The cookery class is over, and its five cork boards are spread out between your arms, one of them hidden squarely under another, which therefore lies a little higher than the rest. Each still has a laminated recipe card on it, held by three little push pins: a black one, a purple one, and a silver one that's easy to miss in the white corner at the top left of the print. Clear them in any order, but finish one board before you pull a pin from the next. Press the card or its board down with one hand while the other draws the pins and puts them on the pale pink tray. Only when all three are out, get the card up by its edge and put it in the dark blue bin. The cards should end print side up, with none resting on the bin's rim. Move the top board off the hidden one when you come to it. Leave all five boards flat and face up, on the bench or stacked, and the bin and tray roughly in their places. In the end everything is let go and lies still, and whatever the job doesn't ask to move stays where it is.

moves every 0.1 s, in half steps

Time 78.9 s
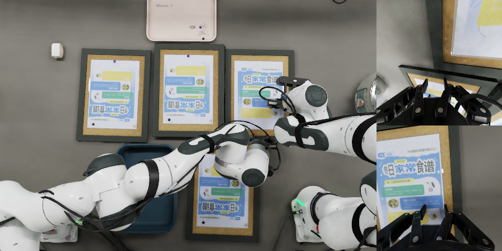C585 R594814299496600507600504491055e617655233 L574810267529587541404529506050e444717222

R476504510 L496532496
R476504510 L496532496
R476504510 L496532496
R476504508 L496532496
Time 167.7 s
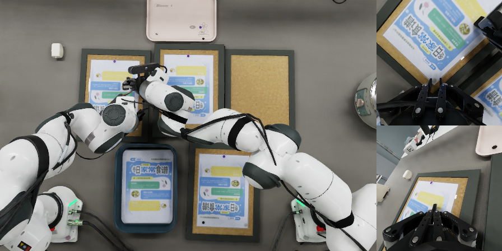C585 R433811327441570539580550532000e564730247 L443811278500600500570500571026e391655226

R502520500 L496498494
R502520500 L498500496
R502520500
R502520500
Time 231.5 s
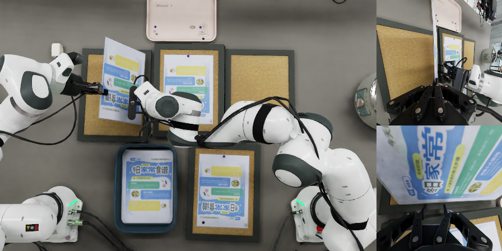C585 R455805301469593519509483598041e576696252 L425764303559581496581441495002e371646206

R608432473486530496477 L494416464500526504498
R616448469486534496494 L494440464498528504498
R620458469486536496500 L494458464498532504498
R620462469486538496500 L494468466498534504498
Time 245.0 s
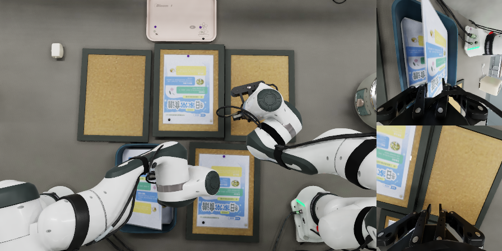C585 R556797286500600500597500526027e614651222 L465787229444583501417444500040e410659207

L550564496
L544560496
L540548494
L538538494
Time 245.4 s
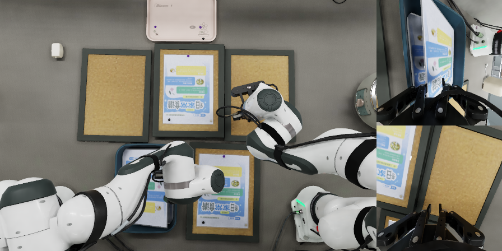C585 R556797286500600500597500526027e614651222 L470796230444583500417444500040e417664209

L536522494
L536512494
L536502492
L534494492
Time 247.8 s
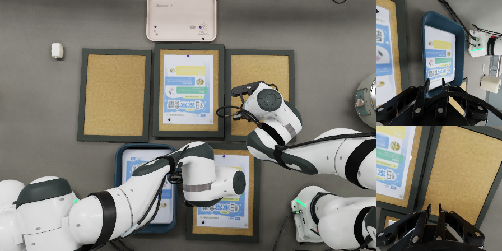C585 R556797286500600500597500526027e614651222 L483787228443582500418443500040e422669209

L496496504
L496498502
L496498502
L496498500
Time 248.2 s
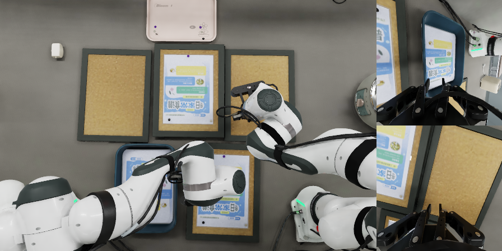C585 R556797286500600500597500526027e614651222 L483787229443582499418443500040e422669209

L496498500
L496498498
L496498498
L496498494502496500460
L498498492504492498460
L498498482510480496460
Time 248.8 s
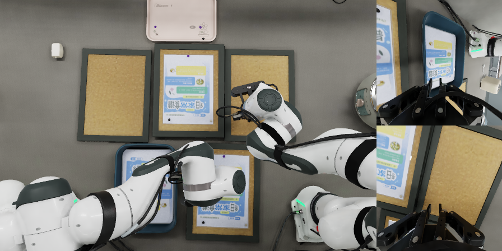C585 R556797286500600500597500526027e614651222 L483787228443582499418443498017e422669209

L500500474514470494476
L500500466518460492491
L500502460520454490500
L500504460522452488500
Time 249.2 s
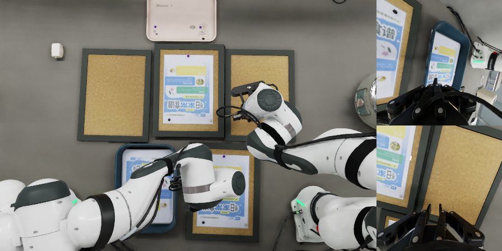C585 R556797286500600500597500526027e614651222 L484787223445583494419445478000e421668207

L500506460522450488500
L498506460524450488500
L498506460524448488500
L498504458524448486500
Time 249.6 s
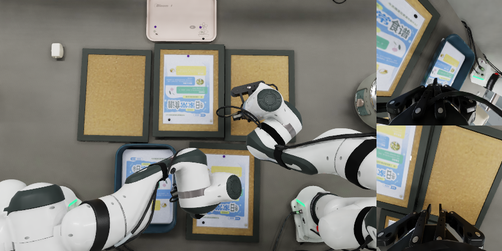C585 R556797286500600500597500526027e614651222 L486788217451586490426453452000e419665205

L498504458522448486500
R500490500 L498504460522448486500
R500478500 L496502460522448488500
R496460492 L498504462522448488500
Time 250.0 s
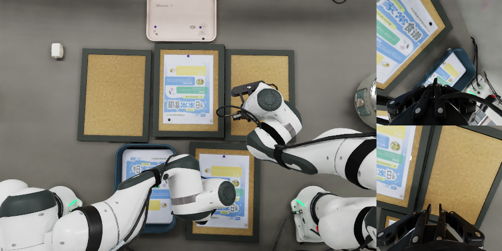C585 R556796286500600499597500526027e614651221 L487788210458590488440462430000e415662203

R492440482 L498504462522448488500
R480450456 L498504466522452488500
R472466432 L498504470520454488500
R472484424 L498502474516462490500
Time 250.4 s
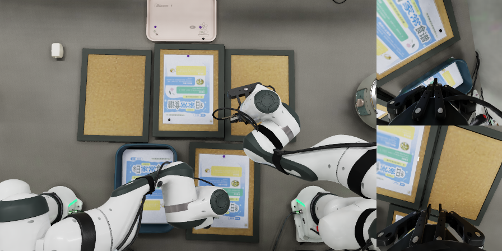C585 R553791283499600499596501527027e615649218 L487789205464592488455471415000e412660201

R474500414 L498502478514464490500
R476508412 L498502480514466490500
R474512414504504500500 L500502482514464490500
R470514414506506502500 L500502480514464490500
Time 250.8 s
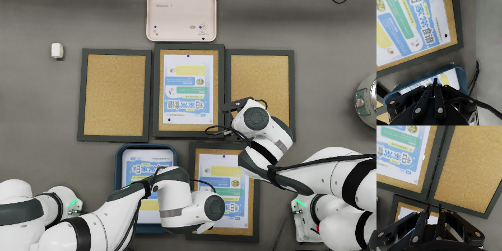C585 R546794269501600497596500529027e613649214 L488789202470595488472479406000e410658199

R470514414506506502500 L500502480514464488500
R470514416506506502500 L500502480512464488500
R470518418506506502500 L500502480512462488500
R468522420506504502500 L500502482514460488500
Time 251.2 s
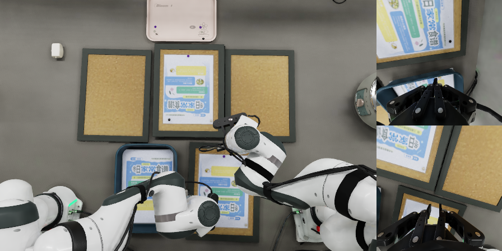C585 R541797255501600497596500528027e611649212 L489790199476596489488486402000e407657198

R472524430506504502500 L502500484512464490500
R478540448506504502500 L504500484514460488500
R484554464506504502500 L506502484514456488500
R490560482 L508502484516450486500
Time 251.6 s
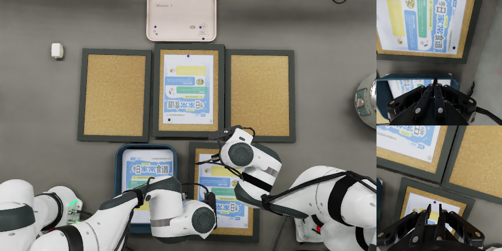C585 R537801247501600500596499527027e609649212 L491790196482598491509493401000e406656197

R494560490 L506504486516450484500
R498544498 L508504490516448484500
R498526504 L508502496514448482500
R496512504 L510502504514448482500
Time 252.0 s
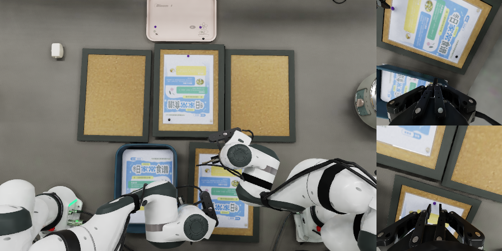C585 R538807245501600498596499527027e606652218 L494792194490599493535497406000e404655195

R492504506 L512502512514450482500
R492502506 L514504520514450482500
R492502506 L516504526514450480500
R496502504 L520506538512452478500
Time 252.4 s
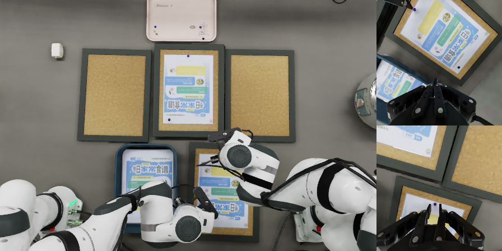C585 R537807246500600500596500526027e606652218 L497793196500600497559498419000e403654195

R498504502 L522506546508452476500
R500504500 L526508562506454474500
R500504500 L530510572504454472500
L532514578502454470500
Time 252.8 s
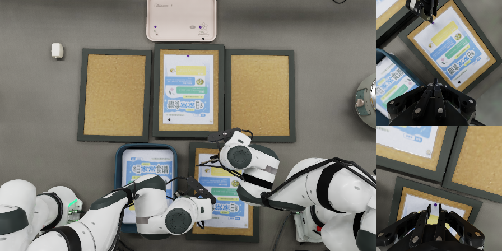C585 R537807246500600500597500526027e605652218 L502794205513599501576490436000e404654196

L536518578500454470500
L538526578498454470500
L540532578496454470500
L540538574496454472500
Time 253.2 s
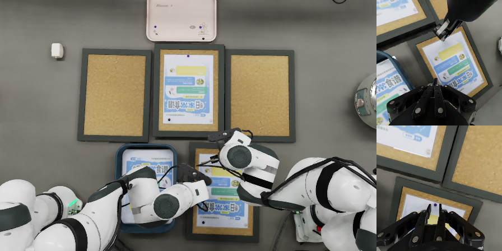C585 R537807246500600500597500526027e605652218 L507795217528596504587477456000e406656197

L536542564496458474500
L530538544496468480500
L526538528494476484500
L526536518494480486500
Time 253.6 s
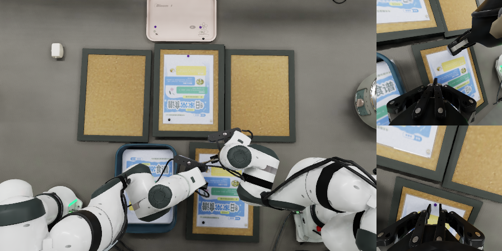C585 R537807246500600500597500526027e605652218 L510800225536593508590468471000e412659200

L528532514494484486500
L528530512496488488500
L526524508496492492500
L528522506498496494500
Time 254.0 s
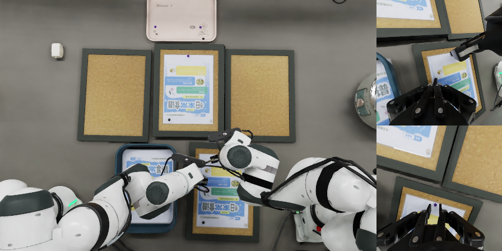C585 R537807246500600500597500526027e605652218 L511803227539592509590464478000e414661203

L530520502498498494500
L532520500498498494500
L532522500498498494500
L528520500
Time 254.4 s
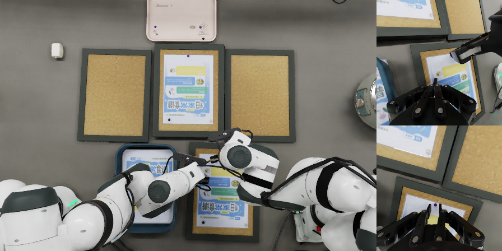C585 R537807246500600500597500526027e605652218 L513805228540591509590463479000e416663205

L524516498
L520512496
L518510496
L518508496
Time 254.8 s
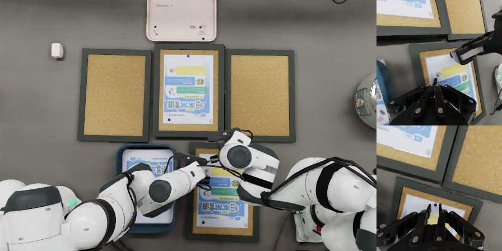C585 R537807246500600500597500526027e605652218 L513806228540591509590462479000e418664205

L518506496
L514508498
L510508500
L506506500
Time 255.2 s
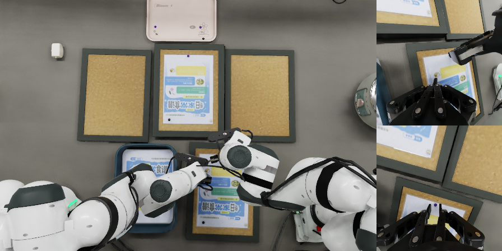C585 R537807246500600500597500526027e605652218 L515806228541591508590461480000e419665206

hold
hold
L498496498
L498496498
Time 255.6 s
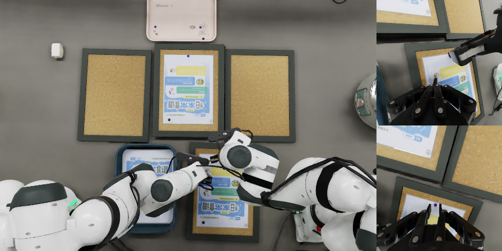C585 R537807246500600500597500526027e605652218 L516807228541591508590461480000e420666207

L496496498
L496496500
L496496498
L496496498
L496496498
R500502500 L496498498498496500500
R500506498 L496498496496492500500
R498510498 L496504494492482498500
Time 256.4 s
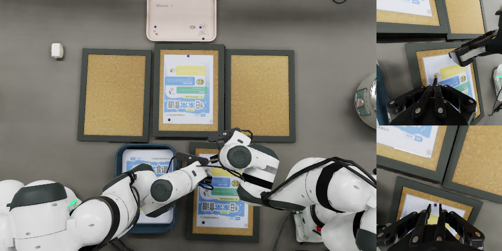C585 R537807246500600500596500527027e605652218 L515807228541591508590461482000e420666207

R498516498 L498506490488474498500
R496522496 L498510486484466498500
R494526496 L500514484482462496500
R492526496 L502518484482462496500
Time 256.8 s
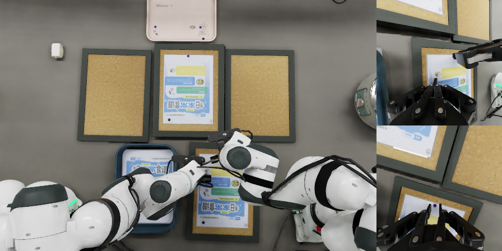C585 R537808246501600501596499527027e605652219 L515807227541591508591459498000e420666206

R492524496 L502522486484462496500
R490520496 L502524492486468498500
R492514496 L504524496490474498500
R492512498 L506522498492482498500
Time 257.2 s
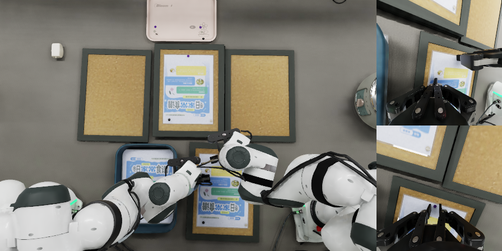C585 R537810246501600501596499527027e603653221 L514809225541591508590458513000e420666206

R492510498 L510520498496488498500
R492508498 L510518498496492500500
R492508498 L510518502498494500500
R494508498 L510518502498494500500
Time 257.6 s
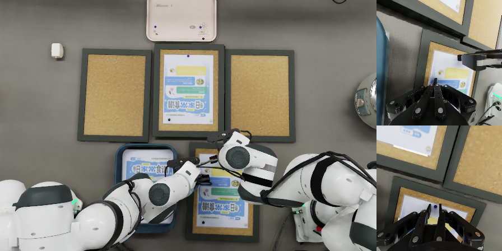C585 R536810246500600501596500526027e603654221 L514810225541591508590458515000e421667206

R496508498 L510518502498494500500
R498504500 L510518502498494500500
L512516502498494498500
L512516502
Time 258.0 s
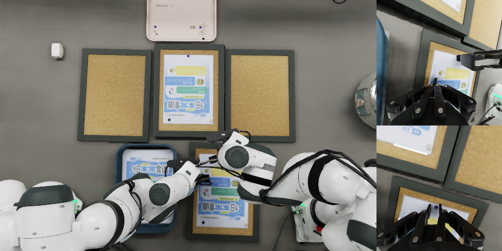C585 R536811246500600500597500526027e602654222 L514811225541591508589458515000e422668206

L512516502
L510516502
L508514504
L506510504
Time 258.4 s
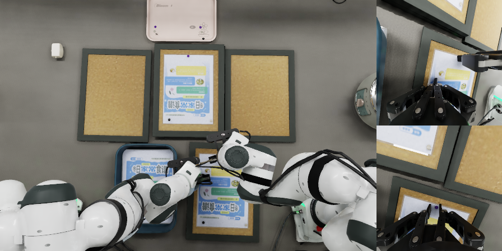C585 R535811246500600500597500526027e602654222 L515812225542591508589458518000e423669206

L504504502
hold
hold
hold
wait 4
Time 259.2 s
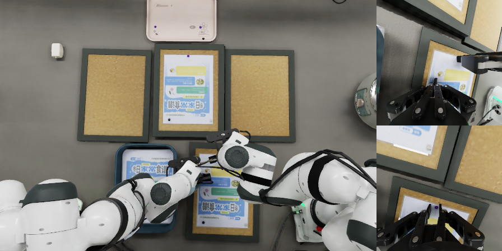C585 R535811246500600500597500526027e602654222 L516812225542590508589457518000e423669207

hold
hold
L496502500
R504498500
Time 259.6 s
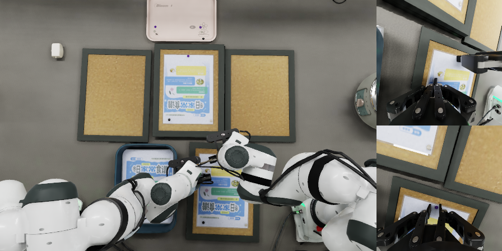C585 R536811246500600500597500526027e602654222 L516812225542590508589457518000e423669207

R504500500 L496500500
R506500500 L496502500
R508502500 L496504500
R508504500 L496506500
R508506500 L496508500
R508508500 L496510500
R508510500 L496512500
R508510500 L496512500
R506512498 L496512500
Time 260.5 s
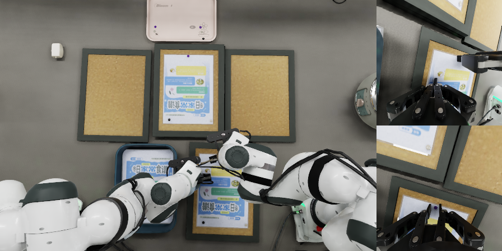C585 R536812246500600500596499527027e602654222 L516812225542590508589457518000e423670207

R504512498 L496512500
R504512496 L496512500
R502514496 L496512500
R502514496 L496512500
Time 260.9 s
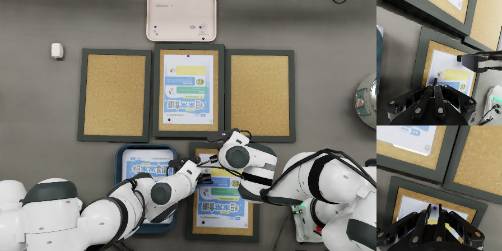C585 R536812246500600501596499527027e602654222 L516812225542590508589457518000e423670207

R502514496 L496512500
R500514494 L496512500
R500514494 L496512500
R500514494 L496512500
